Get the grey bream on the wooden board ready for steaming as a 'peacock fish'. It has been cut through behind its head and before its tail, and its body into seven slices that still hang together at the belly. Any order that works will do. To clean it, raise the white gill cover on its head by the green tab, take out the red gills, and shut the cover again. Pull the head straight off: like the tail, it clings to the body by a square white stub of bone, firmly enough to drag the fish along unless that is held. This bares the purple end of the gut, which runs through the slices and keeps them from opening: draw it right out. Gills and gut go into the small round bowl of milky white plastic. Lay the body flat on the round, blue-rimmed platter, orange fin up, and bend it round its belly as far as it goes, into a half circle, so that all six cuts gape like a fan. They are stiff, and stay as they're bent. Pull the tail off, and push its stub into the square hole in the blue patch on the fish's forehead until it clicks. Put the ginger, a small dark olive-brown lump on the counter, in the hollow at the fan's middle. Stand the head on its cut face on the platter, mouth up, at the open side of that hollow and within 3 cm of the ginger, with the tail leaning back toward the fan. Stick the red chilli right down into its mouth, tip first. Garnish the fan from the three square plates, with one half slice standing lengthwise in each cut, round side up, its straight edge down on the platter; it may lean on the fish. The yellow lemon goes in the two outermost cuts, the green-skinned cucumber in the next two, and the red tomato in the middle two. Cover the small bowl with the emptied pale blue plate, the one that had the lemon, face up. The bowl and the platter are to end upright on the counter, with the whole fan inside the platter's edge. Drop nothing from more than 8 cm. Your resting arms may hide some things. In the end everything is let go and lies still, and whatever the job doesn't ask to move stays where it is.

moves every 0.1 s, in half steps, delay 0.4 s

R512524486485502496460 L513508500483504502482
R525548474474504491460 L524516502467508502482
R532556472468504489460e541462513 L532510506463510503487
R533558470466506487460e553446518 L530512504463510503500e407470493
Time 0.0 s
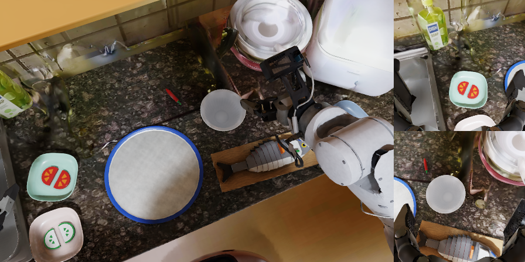C571 R536645325461557572588500547121e612656244 L398639274492525596600501508121e449669170

R540558474469506484460 L532510506465510505500e397460489
R536556473469506484460 L529518503461510506500
R536556473470506486467e547428521 L530516504459512505500
R539554475472506484481 L529514506462512505500e364398483
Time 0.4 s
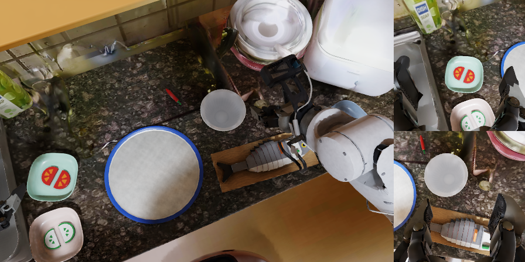C571 R540655319465572560589505545072e616653245 L402643274496546589600502503103e440666171

R536548478469508484493 L523520501461510506500
R528542479469508484500 L524522499459510505500
R529532487470508483500 L524516502461510506500e409368528
R525526489472506484500 L518514500462508508500e429372535
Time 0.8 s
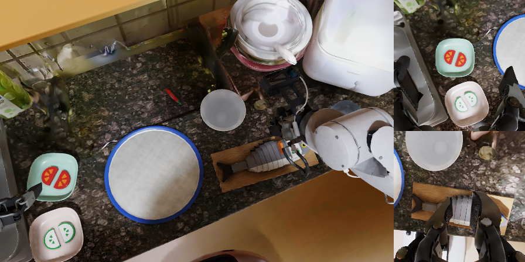C571 R546666313474586543591507540020e625640250 L409647275502568573600503495103e419655171

R519510503483504489500 L506508499476504506500
R513506503486504491500 L506504502482504503500
R511512496485506493500 L514508502479504500500
R511508499490504494500 L506504502485502503500e484442523
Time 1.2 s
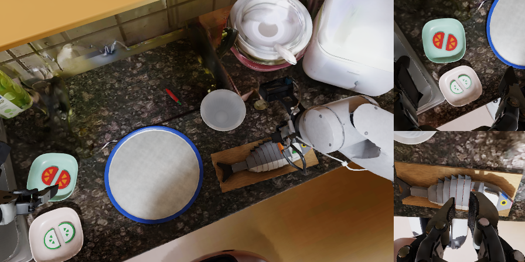C571 R551676307485596522593506535017e628629256 L416651275505586551599502487103e399632173

R510506498486504491500 L503502503488502505500
R508506496482504490500 L504502501487502503500
R509504502483506489500 L510504501486504501500
R506504502485506490500 L509504502486502501500
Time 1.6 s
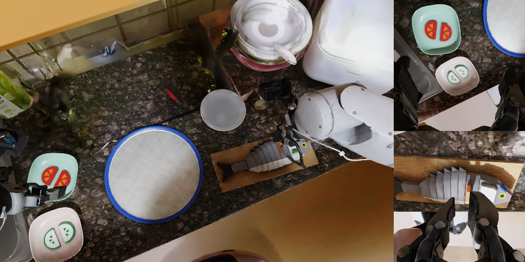C571 R553678306491599511595505532017e626621261 L418653275505593537599501483103e394619179

R506506499485504490500 L509504502486502501500
R506506499482504490500 L507502504486504501500
R503502503490502494500 L503500503492502501500
R502498507
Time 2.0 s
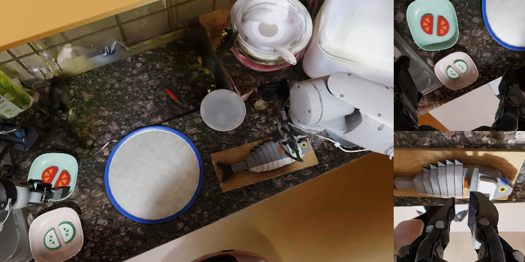C571 R554680304498600499596502528017e624615266 L420655274505596528598501481103e393611184

hold
hold
hold
R503512500
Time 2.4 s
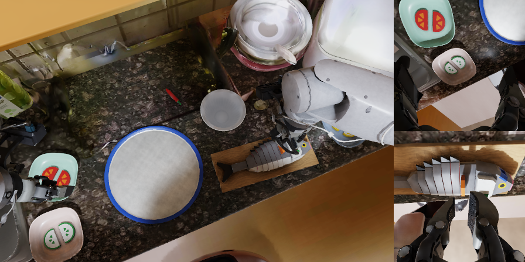C571 R555682304503599490596500526017e620610270 L421655275505598520598500479103e393605188

R503524500
R503522497498498499500
R503518497e497486503
R501518498e497482503
R504512501
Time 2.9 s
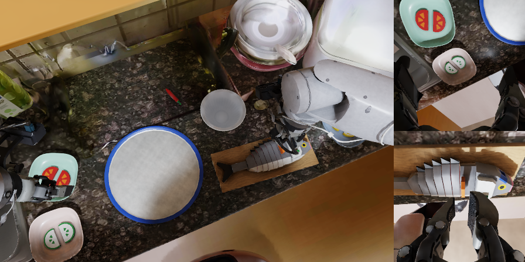C571 R555683304503599490596500527017e620610270 L421655275505598520598500479103e393605188

R502510501
R500512500
R500514497e497484503
R501514496e496482505
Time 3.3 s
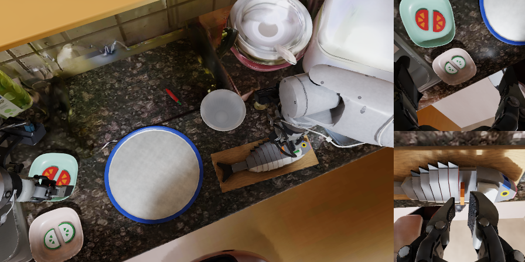C571 R556687303503599489596500528017e619609271 L421655275505598520598500479103e393605188

R503510503
R502510501
R500506500
R500504497
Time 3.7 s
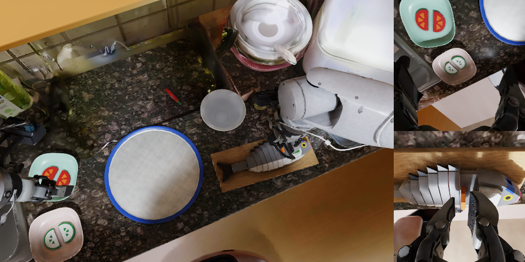C571 R556689303503599489596500527017e619608271 L421655275505598520598500479103e393605188

hold
hold
R500502500500500500483 L510506503505510497500
R500502500500500500483 L519510505511518493500
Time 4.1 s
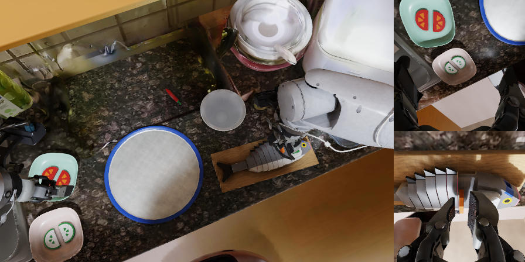C571 R556690303503599490596500528017e619607271 L421655275505598520598500479103e392605188

R500500500500500500492 L523514501513522490500
R500500500500500500495 L523514501512522489500e493490474
R500486500500500500495e500478500 L523514501512522489500e494486476
R500472500500500500495e502468501 L519512503513522490500
R493462502 L520512504513522490500
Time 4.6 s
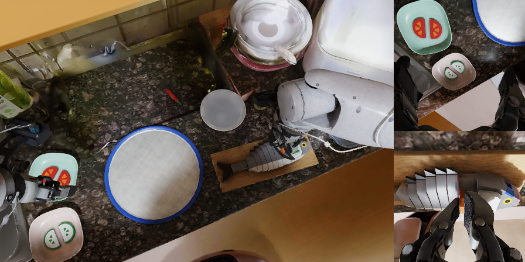C571 R556690303503599490596500528006e619606271 L424656276510596525596498471103e392606186

R486462501 L523516501511520491500
R471474497 L523516501512522489500
R460484495 L523514501513522490500
R442488491502500501495e461478525 L519516503513520490500
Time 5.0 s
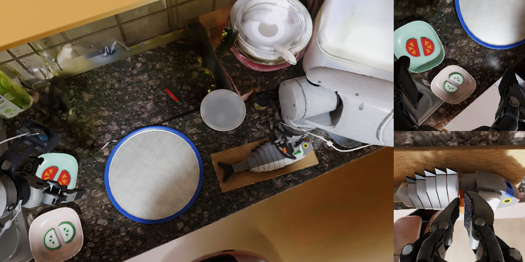C571 R556688303504599489596499527006e618604272 L429658277522592532589494455103e391605182

R432490490e452478530 L522516502512522489500
R430488494501500498495 L520516501511520491500
R430490494 L520516501512520492500
R427494491 L523516501512522489500
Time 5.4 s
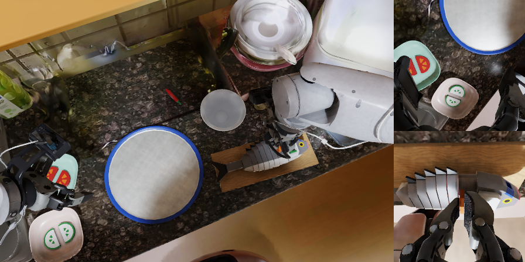C571 R552684302504599489596499527006e616602273 L433660278532588535582493443103e391606180

R427496488 L522516502512522489500
R427496488502500501495e425444521 L522516502512522489500
R431492495e422440516 L524516502512522489500
R434492497504500498495 L523516504512520489500
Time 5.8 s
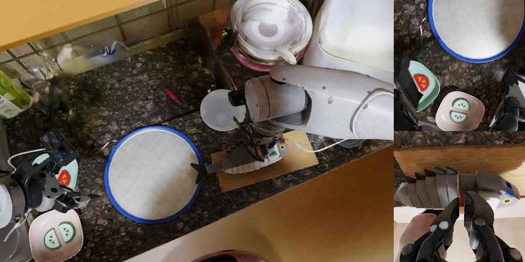C571 R537682300504599489597499526006e605598279 L439662279546580538569494428103e391608179

R431496495 L523514504512522489500
R430498494 L522514502513522490500
R428496492 L523514504513520490500
R428498492503502500495e422478497 L522514502511520491500
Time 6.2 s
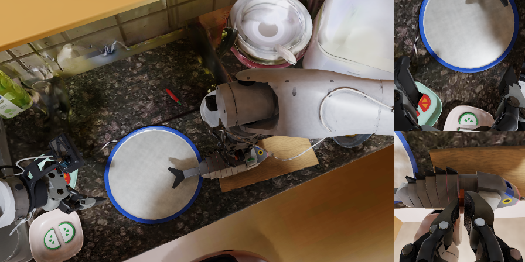C571 R523682297503599489597500525006e591591283 L444665280558573536556497417103e392611180

R430498491e421482494 L522512502508518491500
R430500494 L516510503508514491500
R428502492 L514510502509514492500
R429506488 L508512499507514498500
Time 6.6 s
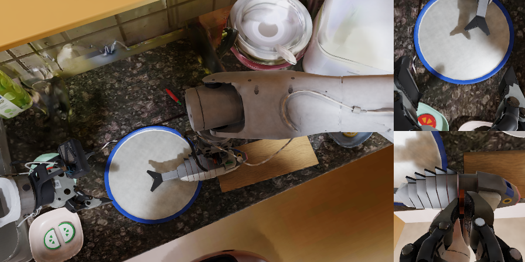C571 R509682294503599489597500524006e577588284 L448667280568565533543502410103e393614183

R431506486500502500495 L510508501505514497500
R437506489 L513506500507512495500
R444506492 L510508501505512497500
R468504494e456490481 L508504499503508497500
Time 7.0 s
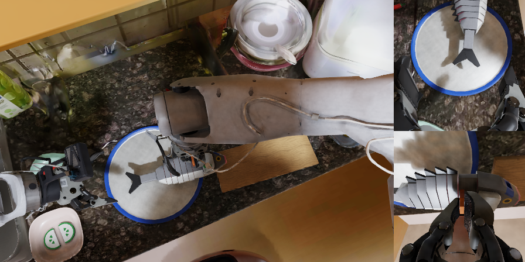C571 R496683293503599490597500523006e563587283 L452669281575559530533505406103e394614187

R474502494e460484479 L506506499503508497500
R473500504 L508504499505510497500
R475498502 L506506499503506500500
R480502496 L503502500
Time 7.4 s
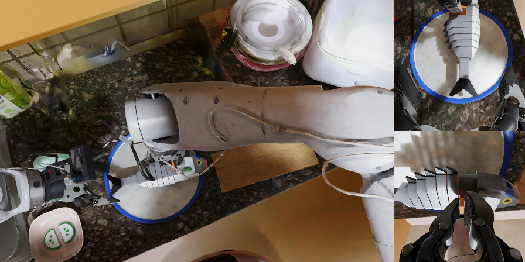C571 R485684291503599490597500522006e553589281 L454670281579555526526509404103e394611191

R483504496498502499495e469490482 Le499476510
R487504497e470482480 Le500470513
R493504505
R495506506
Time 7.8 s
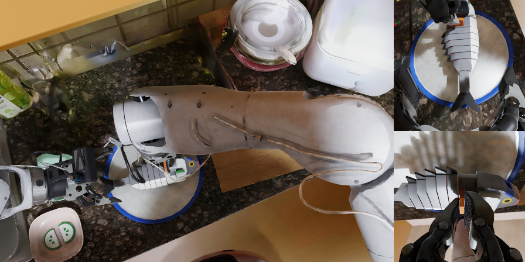C571 R480684290503599490597499523006e546587277 L455671282581553524521511403103e395611194

R493508502
R496512499e485490487 Le501480508
R497512500e483488486 Le501474511
R502508507
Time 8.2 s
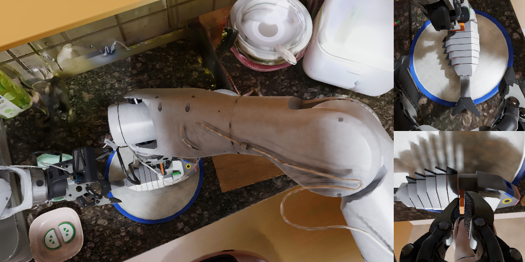C571 R478686289504599489598499522006e541586275 L455671282581553524521511403103e395607195

R499502507
R497498503
hold
hold
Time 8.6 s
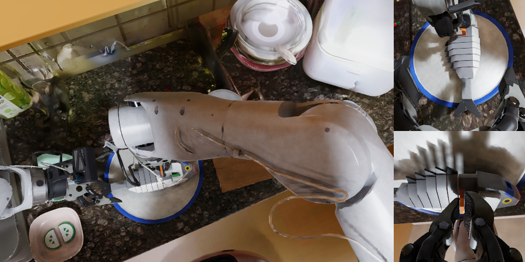C571 R477688289503599488598499522006e539586273 L455671282581553524521511403103e395605196

hold
R500504497497500500495
R502508494494500501495
R505512494493500499495
R505508497
R503508500e488498493
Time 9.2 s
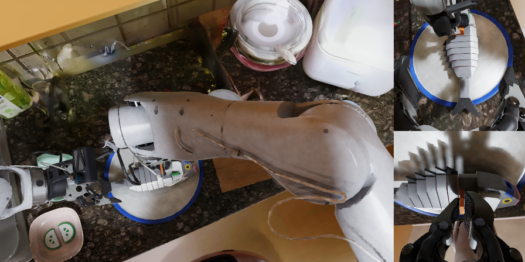C571 R477689289503599489598499522006e538586273 L455671282581553524521511403103e395604196

R501510498e486498491
R503510503
R500506503
hold
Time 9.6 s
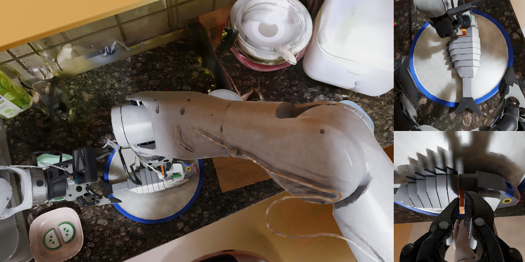C571 R478691288503599485598500522006e538587273 L455671282581553524521511403103e395604196

hold
hold
hold
R500500500498498499514
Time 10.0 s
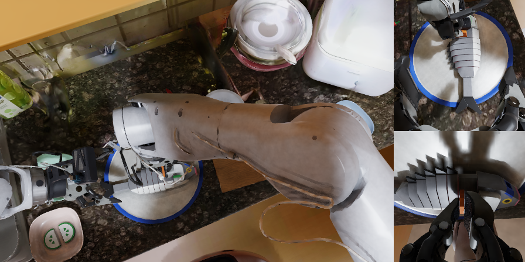C571 R478692288504599486598499522006e537587272 L455671282581553524521511403103e395604196

R500500500498498499511
R500490503500500500509
R500480503
R501460506 L508518499e506488518
R501448506 L517536501e509494526
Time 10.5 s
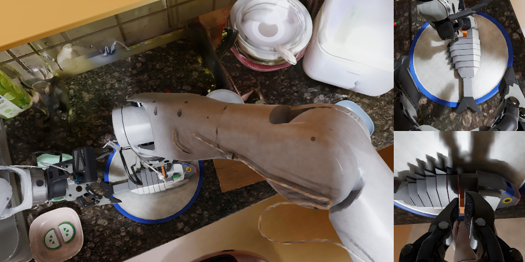C571 R478692288504599485597499522011e537587272 L455671282581553524521511403103e395604196

R507458504502498501500 L517544496
R514474499504494501500 L514536499
R528486492506488502500 L511532496
R532488487507484504500 L509526495
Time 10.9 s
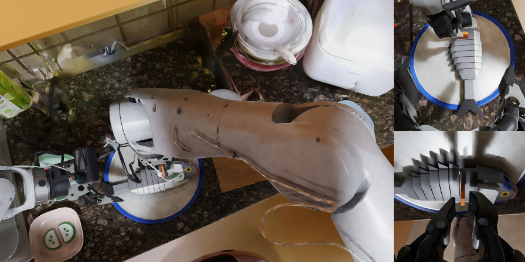C571 R478687289504599485598500522016e537584272 L457673282582553524521511403103e395603198

R525492492506490502500e514464493 L505516497e506494515
R519492493506490502500e509468489 L505516497e507492516
R522494495508488499500 L503516500
R519496493506492499500 L503512500
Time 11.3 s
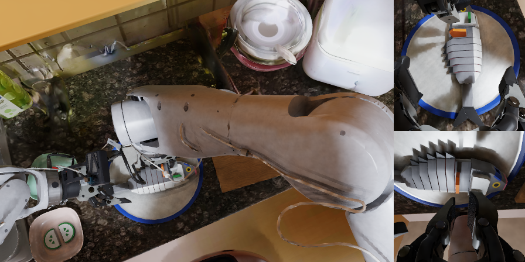C571 R480683289503599488596500526016e540579272 L459678282581553524521511403103e397605201

R514496496504492501500 L504512498
R512494495506490502500 L505514497
R514494496506490502500 L505516497
R514494493504490501500 L503510497e507494514
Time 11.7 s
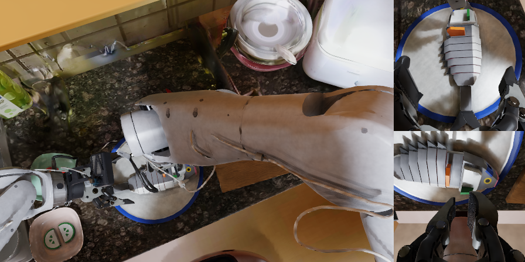C571 R484682287502600492594501534016e543573270 L460681282581553524521511403103e398604203

R514496496506490502500 L500506497e507490514
R512496495506490502500
R511496496503494500500
R504496498
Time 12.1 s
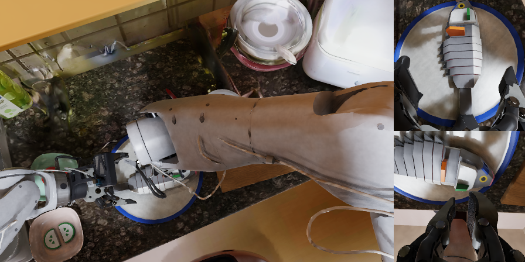C571 R487681286501600497591500541016e545570270 L461683282581553524521511403103e398605204

hold
hold
hold
R497512497500500500514 L508518506
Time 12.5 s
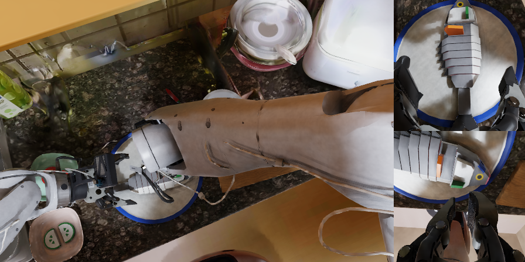C571 R489681285500600500589500545016e547568270 L461684282581553523521511403103e399603205

R494526498500502500514 L517534511
R495524496500502500510 L516530503
R497520497 L513526500
R497520500 L512526505
R498516499 L513520500
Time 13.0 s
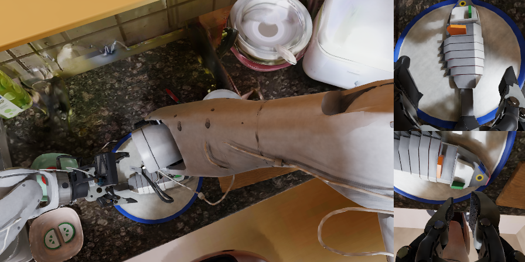C571 R488682285500600500589500545024e546568270 L462685283581553524521512403103e399604206

R500516500 L511516499
R499516502 L509516502
R500514500 L508514499
R500514500 L506512499
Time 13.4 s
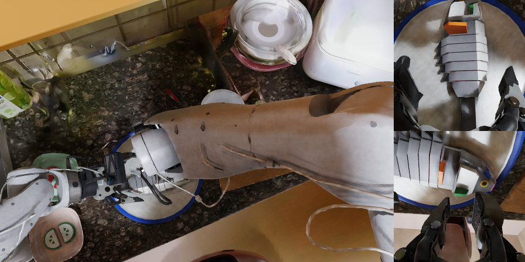C571 R487686285500600500589500545030e545571271 L465690284581553524521511403103e401607209

R502514501 L507512501
R502514501 L508512499
R500508500 L508512499
R500504500 L507512501
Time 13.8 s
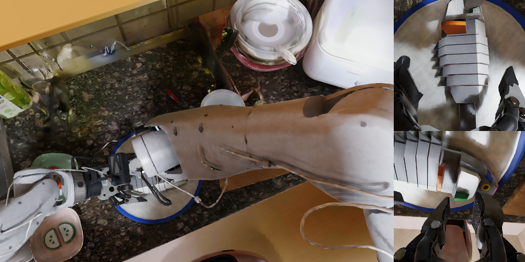C571 R487688285500600500589500545030e544573271 L466693284581553524521511403103e402609210

L507512501
L506508499
L503504497
hold
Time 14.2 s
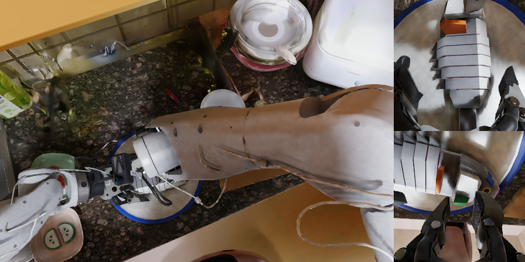C571 R487690285500600500589500545030e544574272 L467695285581553524521511403103e403610211

hold
R503502500 L501502498500500497460
L501502498500500497460
R506502499 L498504499500500500460
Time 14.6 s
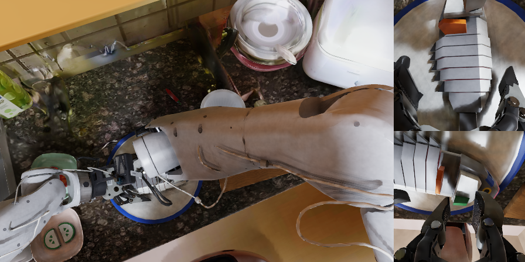C571 R487690285500600500589500545030e544574272 L468696285581553524521511403103e404611212

R508502499 L500502500499500502460
R517498501 L500502500499500502460
R523496504 L501502498499500502460
R520486507
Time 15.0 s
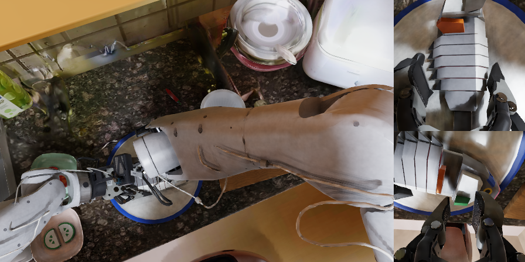C571 R487690285500600500589500545030e544574272 L468696285582552524521511403074e404611212

R520482507
R522482508
R525484508
R529488509
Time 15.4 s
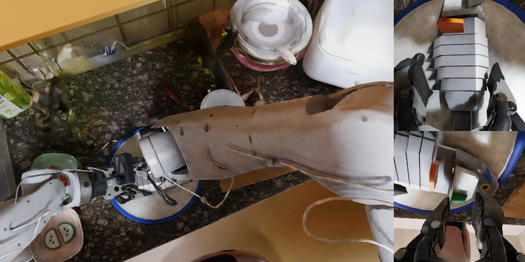C571 R490690285500600499589500545030e546573272 L468696285582552524521511403074e404611212

R532492508
R533498507
R532504508
R525506508
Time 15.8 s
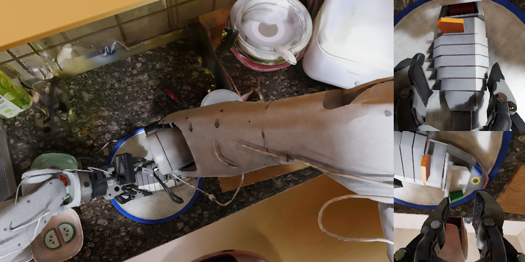C571 R493687286499600500589501545031e549570272 L468696285582553524521511403074e404611212

R523508506
R523510506
R526512506
R525516508
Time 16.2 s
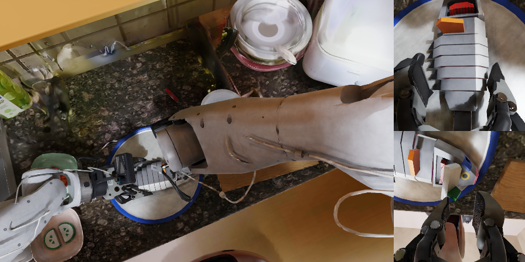C571 R497686286499600499589501545031e552568273 L468696285582553524521511403074e404611212

R525518508
R525520508 Le504492508
R522518505 Le504492508
R500500500500500500500 L500500500
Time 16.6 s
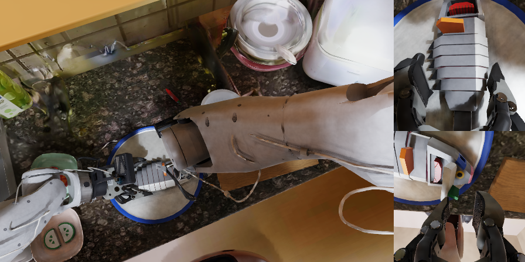C571 R499686287499600499589502545031e554568273 L468696285582553524521511403074e404611212

R500500500 L500500500
hold
hold
R504500501
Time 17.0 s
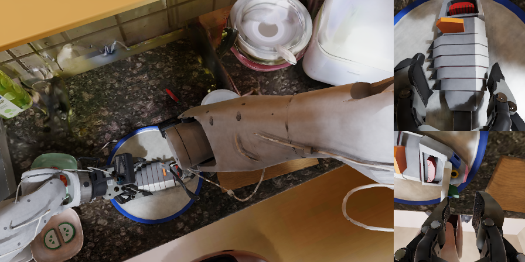C571 R500687287499600499590502544030e555568273 L468696285581553523521511403074e404610213

R510502503
R510502503
R510502503
R509504502
R509504502
R504502501
hold
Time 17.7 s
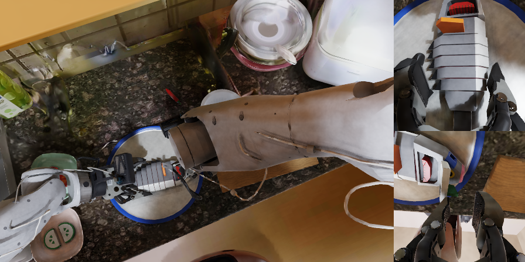C571 R502687287499600499590502544030e556568273 L468696285581553523521510403074e404610213

hold
hold
R498486499500500500487
R497474500500500500487
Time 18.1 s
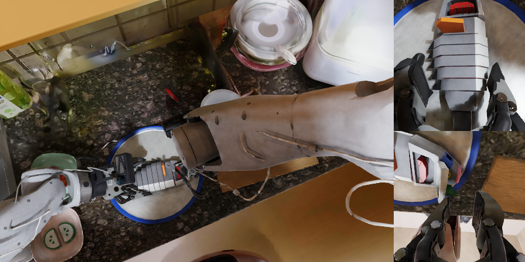C571 R503688287499600499590502544030e556567274 L468696285581553524521510403074e404610213

R482476500500508500491
R470486501501516498500
R449494502501522498500
R436498501501526498500
R442504501503522500500
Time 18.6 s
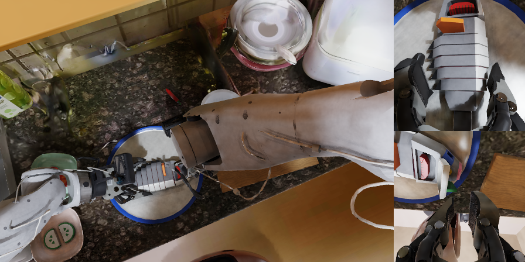C571 R502685287499600499590501543019e556567273 L468696285581553524521510403074e404610213

R452508499502518501500
R471518497500510500500
R483526499e468512489
R494528498e471508488
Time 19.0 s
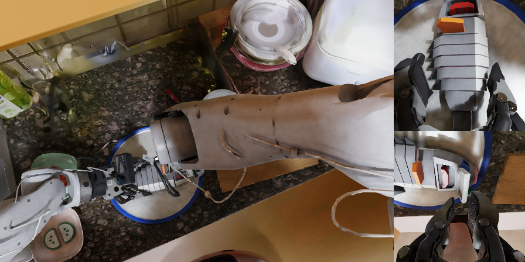C571 R493684288500600500596500528018e551569273 L468696285581553524521510403074e404610213

R500524503
R500514503
R500512500
R497512500
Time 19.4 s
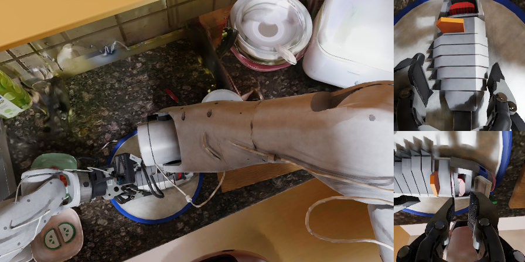C571 R488688287500600500598500522018e546573272 L468696285581553524521510403074e404610213

R497514500
R497512500
R499512502e488504495
R500512500e488504495
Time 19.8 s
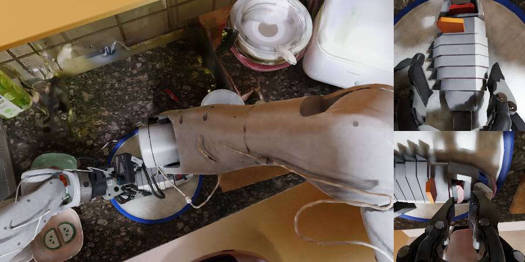C571 R488691287500600500598500522018e544574272 L468696285581553524521510403074e404610213

R502506501
R499502502
hold
hold
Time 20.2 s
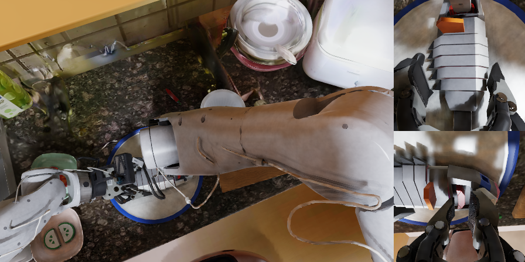C571 R488694287500600500598500522018e543576272 L468696285581553524521510403074e404610213

R500500500500500500483
R500500500500500500483
R500498500500500500492
R500498500500500500493
R500480500500500500493
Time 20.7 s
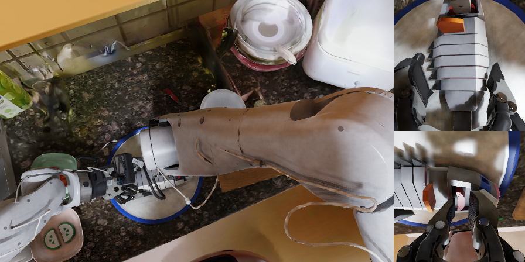C571 R488694287500600500598500522013e542576272 L468696285581553524521510403074e404610213

R500500500500500500493
R500500500
hold
hold
hold
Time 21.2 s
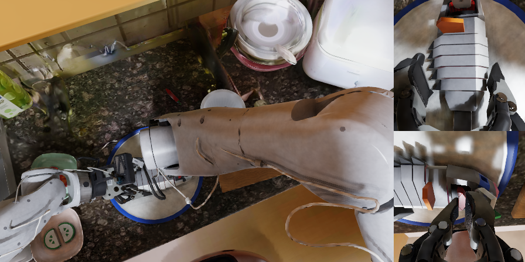C571 R488693287500600500598500522008e542575271 L468696285581553524521510403074e404610213

hold
R497480500
R496462502
R496452505
R501452506
R508466512
